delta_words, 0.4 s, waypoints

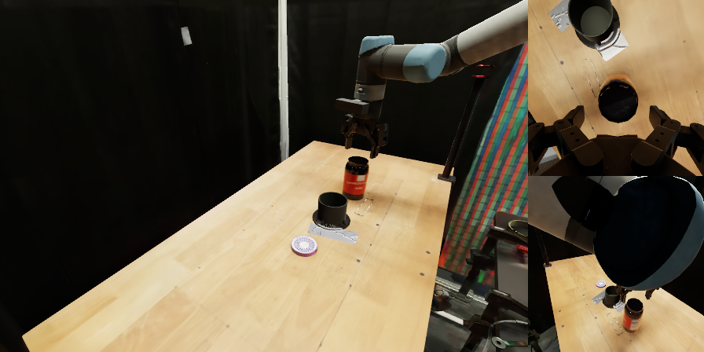R 280 304 716, 0 100 0, -53 1 85, 85. Camera 464, -1 47 88, 100 3 0

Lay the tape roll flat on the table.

R right 145 down 26 away 19 cw 10 open 1
